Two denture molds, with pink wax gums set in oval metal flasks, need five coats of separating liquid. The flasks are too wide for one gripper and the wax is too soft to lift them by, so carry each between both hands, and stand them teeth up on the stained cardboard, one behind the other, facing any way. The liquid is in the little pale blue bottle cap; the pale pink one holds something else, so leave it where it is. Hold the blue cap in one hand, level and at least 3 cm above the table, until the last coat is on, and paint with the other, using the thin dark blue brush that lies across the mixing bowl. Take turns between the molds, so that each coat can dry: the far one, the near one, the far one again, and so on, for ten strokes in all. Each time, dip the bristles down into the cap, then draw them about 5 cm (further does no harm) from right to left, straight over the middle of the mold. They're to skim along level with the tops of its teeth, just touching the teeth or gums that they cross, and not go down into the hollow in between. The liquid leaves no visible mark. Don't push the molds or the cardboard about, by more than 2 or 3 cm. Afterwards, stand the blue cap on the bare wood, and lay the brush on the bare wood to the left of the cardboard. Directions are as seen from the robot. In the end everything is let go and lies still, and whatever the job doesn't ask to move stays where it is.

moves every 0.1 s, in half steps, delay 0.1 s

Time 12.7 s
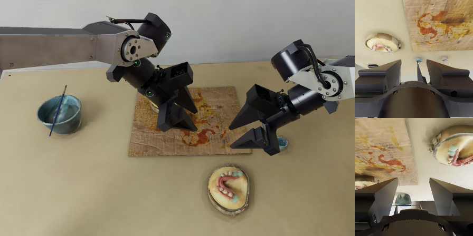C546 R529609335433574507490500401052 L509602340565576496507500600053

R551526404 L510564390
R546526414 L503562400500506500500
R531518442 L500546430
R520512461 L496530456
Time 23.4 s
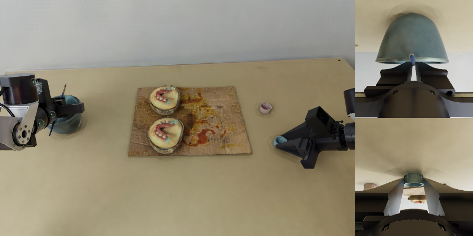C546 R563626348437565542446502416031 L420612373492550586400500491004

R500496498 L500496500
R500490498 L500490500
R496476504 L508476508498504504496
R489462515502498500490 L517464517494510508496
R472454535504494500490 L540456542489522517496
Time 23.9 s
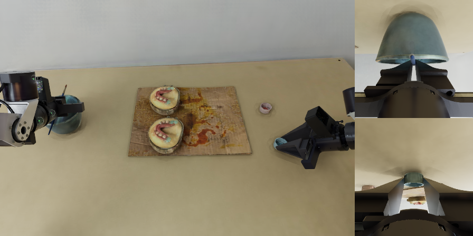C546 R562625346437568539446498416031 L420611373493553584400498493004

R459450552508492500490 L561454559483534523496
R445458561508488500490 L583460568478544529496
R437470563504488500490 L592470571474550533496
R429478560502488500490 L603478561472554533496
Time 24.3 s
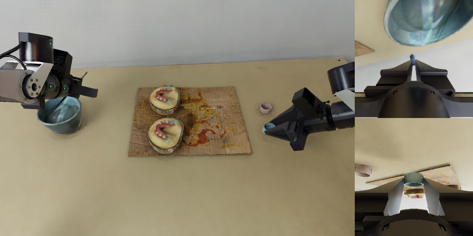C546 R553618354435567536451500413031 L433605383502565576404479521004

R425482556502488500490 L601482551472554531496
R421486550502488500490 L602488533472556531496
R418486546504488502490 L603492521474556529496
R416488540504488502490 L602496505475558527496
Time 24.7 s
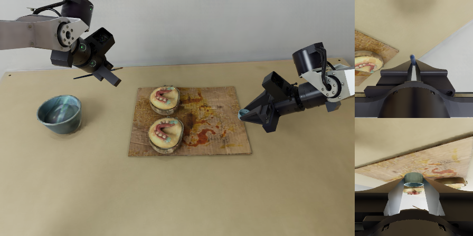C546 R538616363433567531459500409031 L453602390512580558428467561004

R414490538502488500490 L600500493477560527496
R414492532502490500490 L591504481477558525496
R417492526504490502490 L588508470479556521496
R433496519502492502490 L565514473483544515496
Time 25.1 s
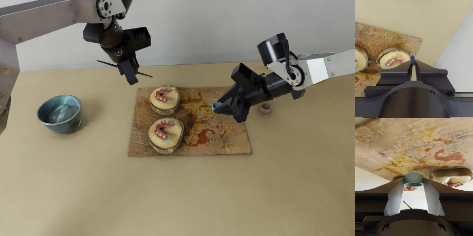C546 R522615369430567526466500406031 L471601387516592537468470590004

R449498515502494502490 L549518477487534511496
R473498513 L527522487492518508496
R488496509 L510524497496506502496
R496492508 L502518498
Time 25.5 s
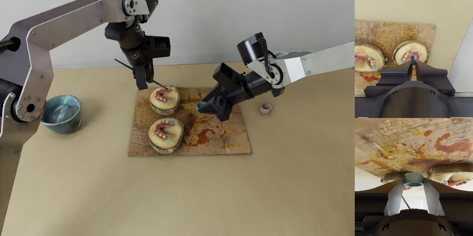C546 R513616370429567522469500405031 L480605383517595526489475596004

R498490508 L498510498
R498488506
R498488508
R498486508 L500494502
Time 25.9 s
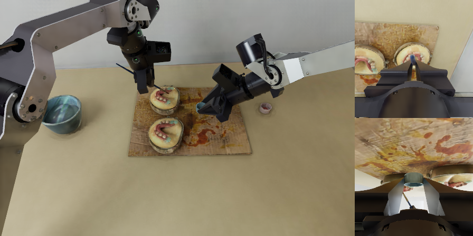C546 R513617370430567522469499405031 L480607382516595525490477597004

R498486506 L500494502
R498488506 L498496500
R500492504 L498498500
R500494502
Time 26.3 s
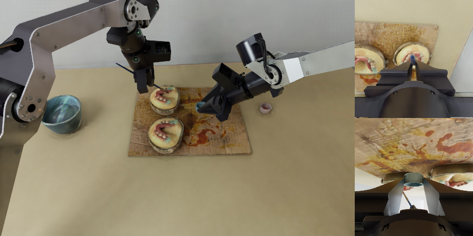C546 R513616370429567523469500405031 L480607382517595525490476597004

R500496502
hold
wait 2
L500504500
L500508500
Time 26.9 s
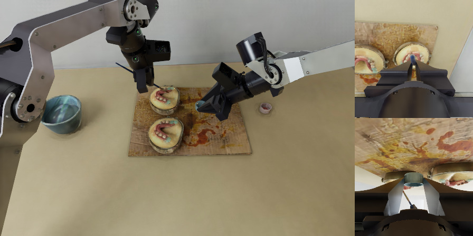C546 R513616371429567523469500405031 L480607382517595525490476597004

L500510500
L500510498
L500508500
L500506498
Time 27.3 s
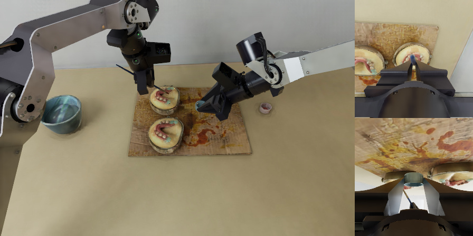C546 R513616371429567523469500405031 L480608382517595526490476596004

L500506498
L500506498
L500504498
hold
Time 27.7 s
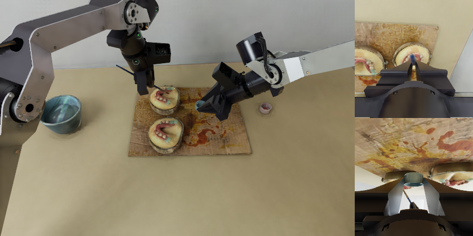C546 R513616371429567523469500405031 L480608383517595526490475596004

hold
L500504498
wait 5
L500494500
L502484500
L517470489
L531458480
L556456457
L569458437
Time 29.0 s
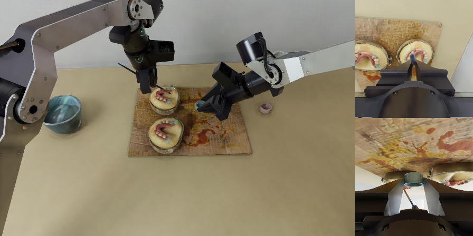C546 R513616371429567523469500405031 L484605379516596524489478597004

L574464434
L569472439
L556490463
L545504484
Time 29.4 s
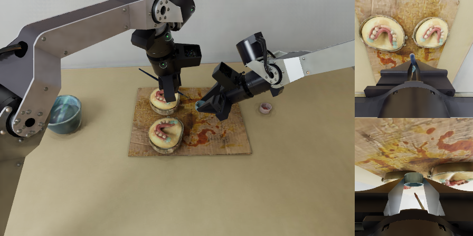C546 R513616371429567523469500405031 L498601367517595525490477597004

L530516498
L522524505
L516518505
L510514505
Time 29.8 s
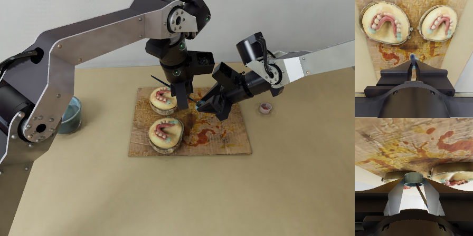C546 R513616371429567523469500405031 L503604366517595525490477597004

L506504502
hold
L502496502
L502496502
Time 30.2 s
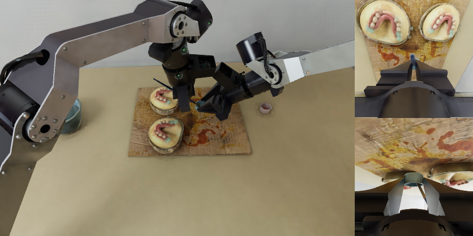C546 R513616371429567523469500405031 L504606366517595525490477597004

L502496502
L502496502
L502496502
hold
L490478499
L478456499
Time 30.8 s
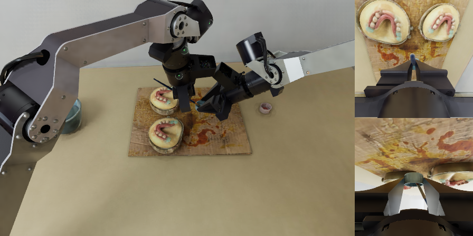C546 R513616371429567523469500405031 L504606366517595525490477597004

L465462518
L458474542
L449506563
L450532576
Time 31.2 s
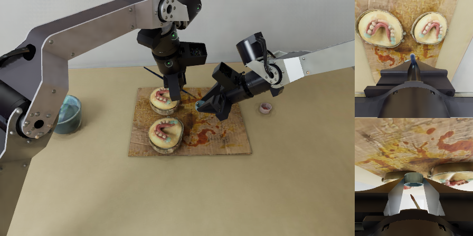C546 R513616371429567523469500405031 L498600371517595527490475596004

L451540564
L451536548
L457520524
L459506510
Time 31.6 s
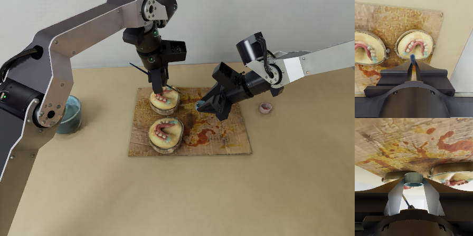C546 R513616371429567523469500405031 L488606382516595525489476596004

L460500500
L458500496
L456498498
L456498496
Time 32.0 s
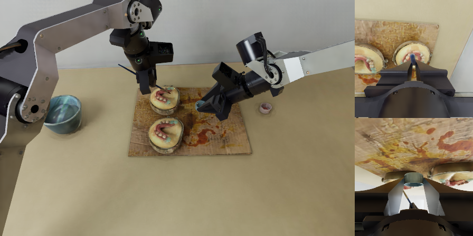C546 R513616371429567523469500405031 L480608382516595525490476597004

L458496496
L456496496
L454494498
L456492498
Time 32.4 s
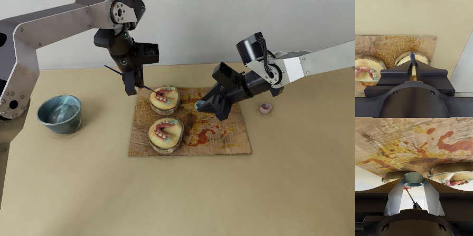C546 R513616371429567523469500405031 L472608382516595525490476597004

L472478495
L490466491
L529464479
L566466471
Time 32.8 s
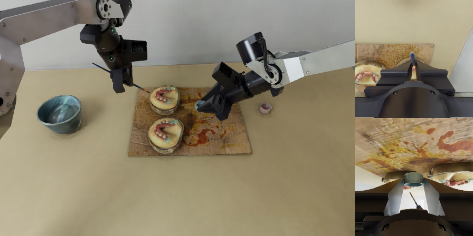C546 R513616371429567523469500405031 L467605381516596525488477597004

L602472457
L617478450
L613488446
L603498447
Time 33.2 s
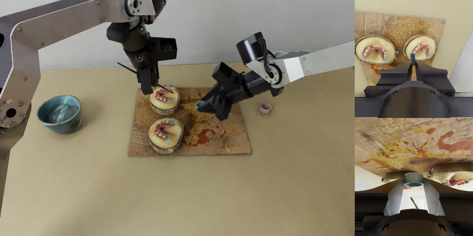C546 R513616371429567523469500405031 L487600373517595526488476596004

L574508462
L553516477
L534530492
L528540499
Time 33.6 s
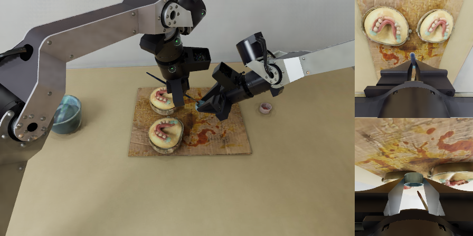C546 R513616371429567523469500405031 L501602365517595525490476597004

L516528503
L506514500
hold
hold
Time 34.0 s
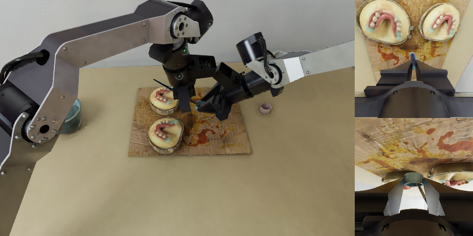C546 R513616371429567523469500405031 L504606366517595525490476597004

hold
L488470499
L476438499
L469440482
L462454468
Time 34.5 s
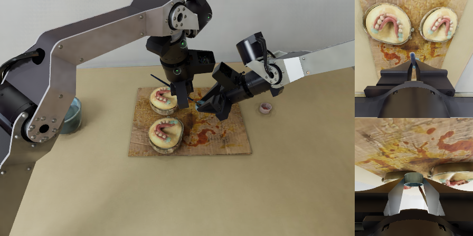C546 R513616371429567523469500405031 L502601365516596524489477597004

L457496438
L458524422
L454536428
L453534440
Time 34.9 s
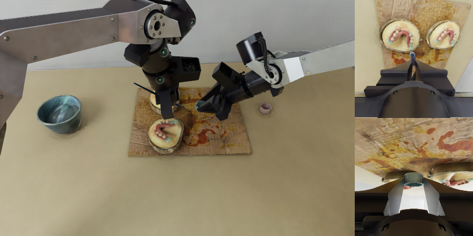C546 R513616371429567523469500405031 L494602355517595525489476597004

L452522465
L453516482
L454508496
L458504494
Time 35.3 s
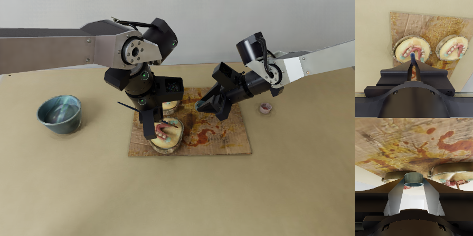C546 R513616371429567523469500405031 L486608349516595525489476597004

L458500496
L458498496
L458498496
L456498496
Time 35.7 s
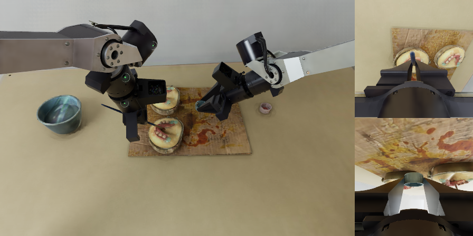C546 R513616371429567523469500405031 L477608349516595525489476597004

L456496496
L458494496
L474480499
L490468503
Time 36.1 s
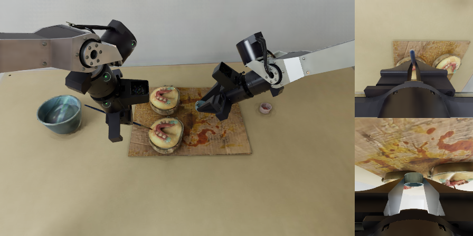C546 R513616371429567523469500405031 L469608348516595525489476597004

L529464518
L562466533
L598478547
L613488556
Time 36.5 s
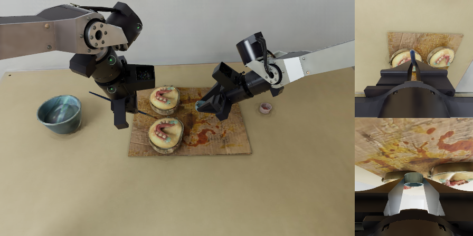C546 R513616371429567523469500405031 L476601353517595526489476596004

L609500562
L599508561
L576520544
L558528531
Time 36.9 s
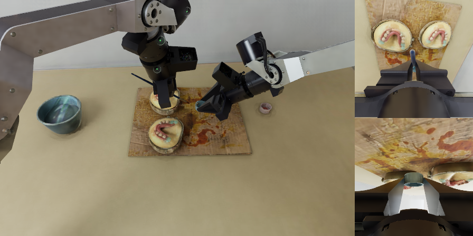C546 R513616371429567523469500405031 L496599363518595526489475596004

L541538514
L532544506
L518530501
L506512500
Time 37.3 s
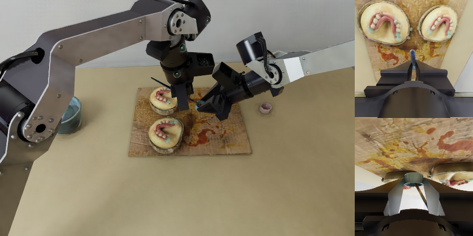C546 R513616371429567523469500405031 L503605366517595525490476597004

hold
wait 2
L488478499
L478456499
L467462518
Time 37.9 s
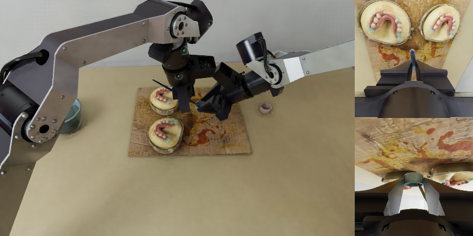C546 R513616371429567523469500405031 L503605365516596524490477597004

L460474542
L451508562
L450532574
L453540564
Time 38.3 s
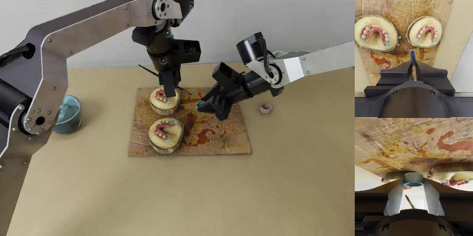C546 R513616371429567523469500405031 L495601374517595527490475596004

L453536548
L457518524
L462504508
L462500498
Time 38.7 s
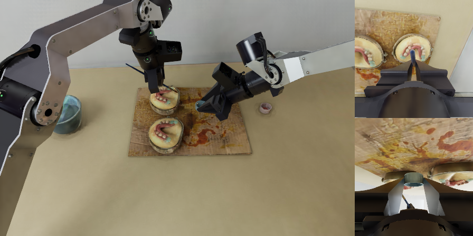C546 R513616371429567523469500405031 L485607383516595525489476596004

L460500496
L458500496
L458498496
L458496496
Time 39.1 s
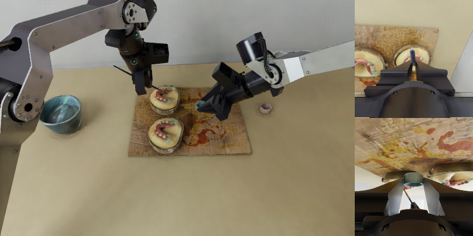C546 R513616371429567523469500405031 L478608382516595525489476597004

L456496496
L456494496
L458490496
L474478495
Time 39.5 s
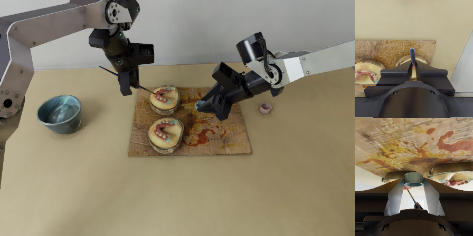C546 R513616371429567523469500405031 L469608382516595525489476597004

L490468491
L531466480
L568466471
L604472457
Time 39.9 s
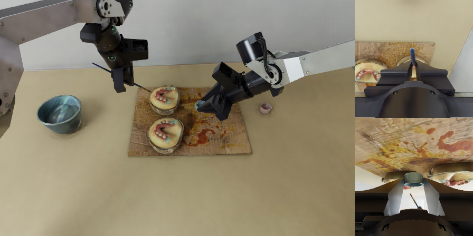C546 R513616371429567523469500405031 L470604380516596525488477597004

L617478450
L615486446
L605494447
L576508462
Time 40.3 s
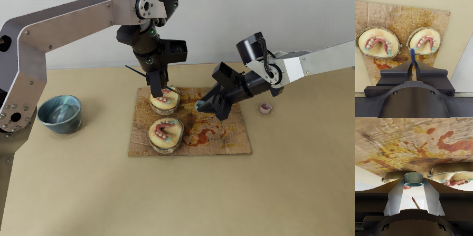C546 R513616371429567523469500405031 L492600370517595526489476596004

L555516477
L536530492
L530540500
L516530501
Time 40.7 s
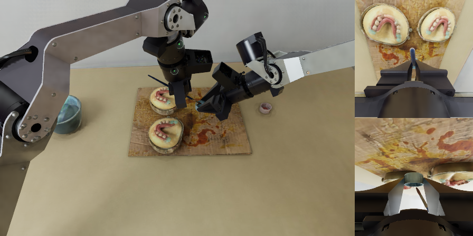C546 R513616371429567523469500405031 L502603366517595526490476596004

L506516498
L500504498
hold
hold
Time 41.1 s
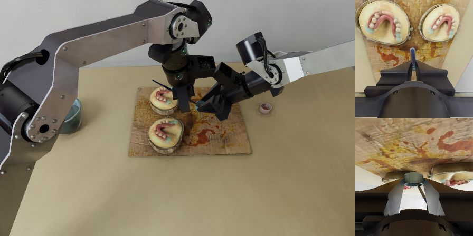C546 R513616371429567523469500405031 L504606366517595525490476597004

L490468499
L478438499
L469440480
L462456468
L457496438
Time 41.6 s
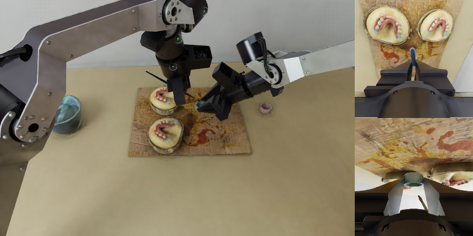C546 R513616371429567523469500405031 L500599364516595525489476597004

L458524424
L454536428
L453536442
L454524468
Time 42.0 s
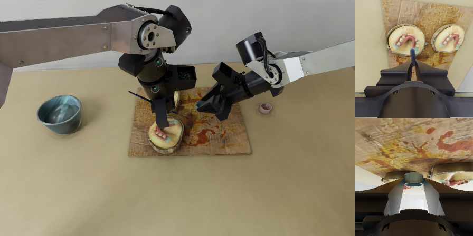C546 R513616371429567523469500405031 L492604352517595525490476597004

L455516482
L456508496
L458506496
L458502496
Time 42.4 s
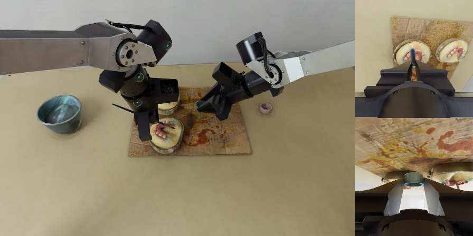C546 R513616371429566523469500405031 L483608349516595525489476597004

L458498496
L458498496
L458498498
L458496498
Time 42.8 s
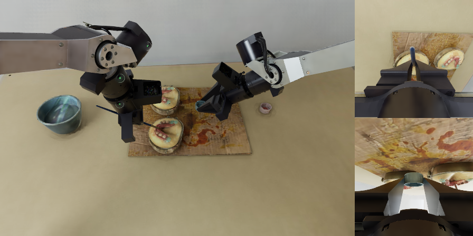C546 R513616371429566523469500405031 L475609348516595525490476597004

L458494496
L474480501
L490468505
L529466520
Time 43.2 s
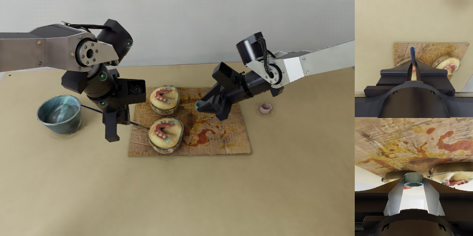C546 R513616371429566523469500405031 L468607348516596525489476597004

L562466533
L598478547
L613488556
L609500562
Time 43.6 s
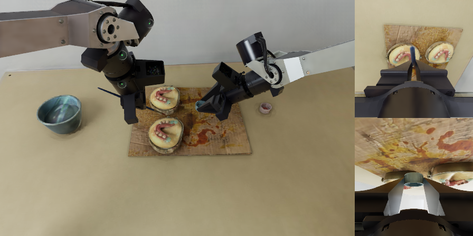C546 R513616371429566523469500405031 L481600355517595526489475596004

L599510561
L576522546
L558528531
L541538514
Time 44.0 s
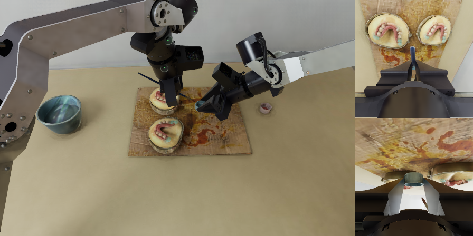C546 R513616371429566523469500405031 L498600365518595526489475596004

L534544508
L518530501
L506512500
hold
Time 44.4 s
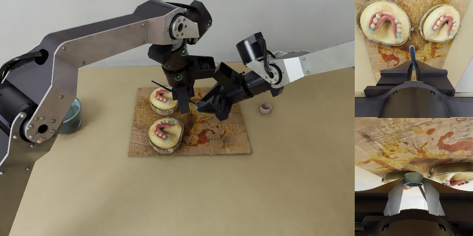C546 R513616371429567523469500405031 L503607366517595525490476597004

hold
L488478501
L478458501
L467464518
L458478540
